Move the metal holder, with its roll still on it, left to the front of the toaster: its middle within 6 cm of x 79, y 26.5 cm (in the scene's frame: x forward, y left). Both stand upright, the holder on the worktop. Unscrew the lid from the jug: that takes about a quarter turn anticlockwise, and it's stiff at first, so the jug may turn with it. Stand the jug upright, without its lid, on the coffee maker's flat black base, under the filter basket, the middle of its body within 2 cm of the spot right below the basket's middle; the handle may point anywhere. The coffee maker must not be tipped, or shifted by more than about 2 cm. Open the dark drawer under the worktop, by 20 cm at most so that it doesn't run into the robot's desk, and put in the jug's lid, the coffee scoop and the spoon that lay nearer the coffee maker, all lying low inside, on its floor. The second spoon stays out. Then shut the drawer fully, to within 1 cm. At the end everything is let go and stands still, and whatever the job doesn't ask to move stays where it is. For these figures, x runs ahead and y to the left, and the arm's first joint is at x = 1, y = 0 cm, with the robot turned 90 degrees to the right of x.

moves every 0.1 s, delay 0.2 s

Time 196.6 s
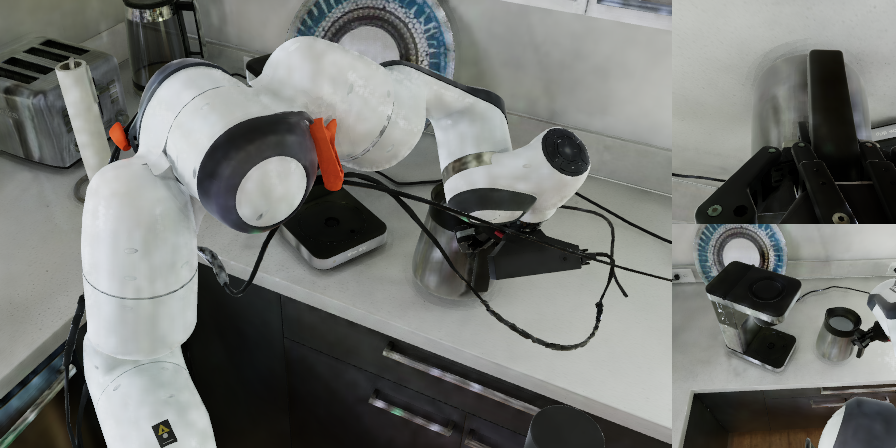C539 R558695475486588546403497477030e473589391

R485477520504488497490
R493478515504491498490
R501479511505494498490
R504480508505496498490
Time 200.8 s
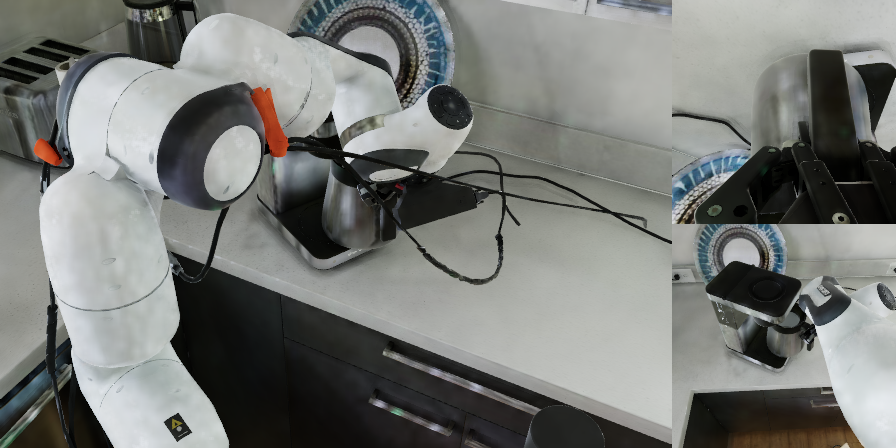C539 R518690502480584550408502460030e458585390

R473494507
R477494506
R480494505
R485494502
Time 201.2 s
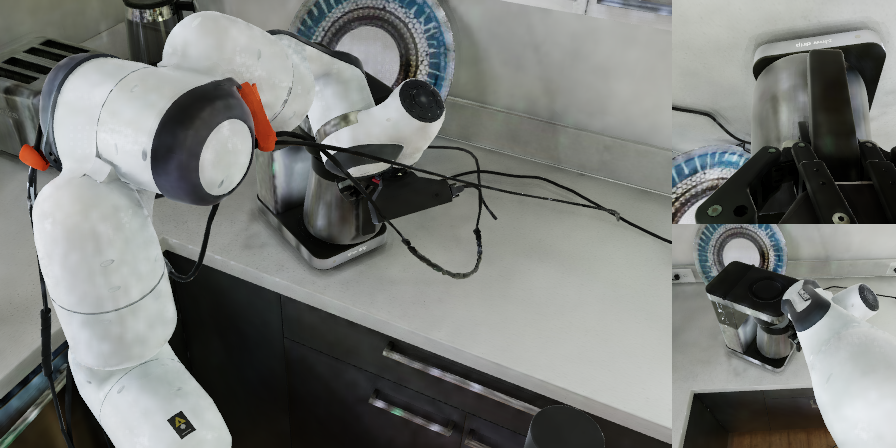C539 R510690506480584550408502460030e455585390

R489494500
R494494498
R497494497
R498494497
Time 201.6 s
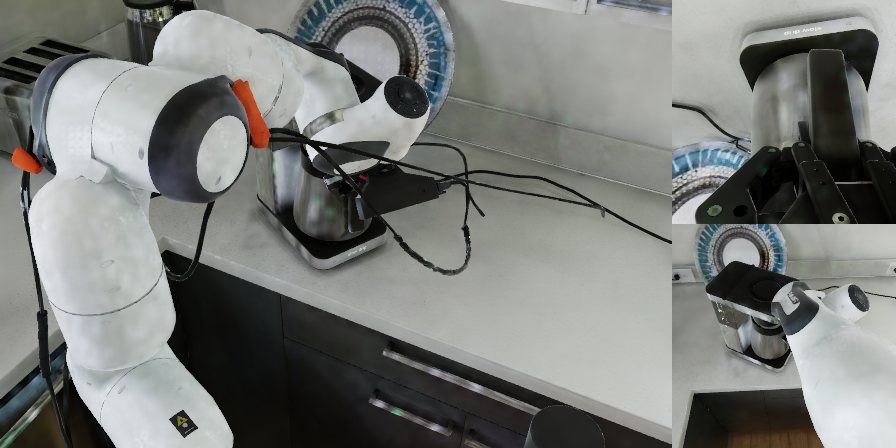C539 R505690508480584550408502460030e454584390

R498494497
R498495497
R498496497
R499498498
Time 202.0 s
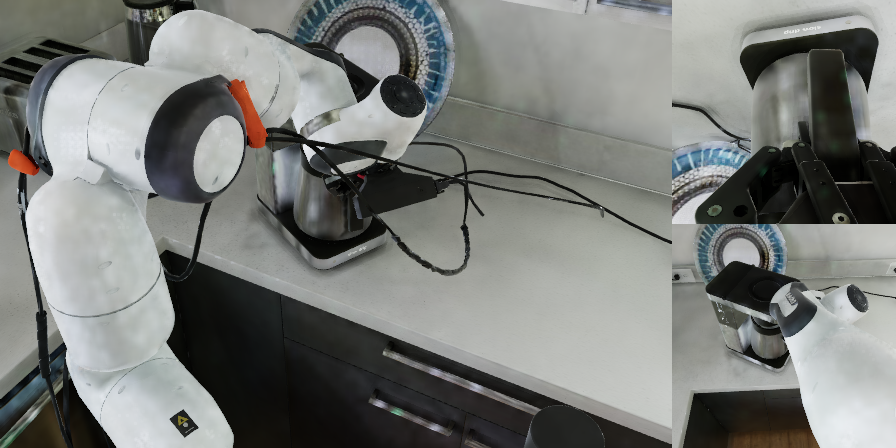C539 R505689508481584550408503461030e453584389

hold
R502501500
R502502500
R502502501
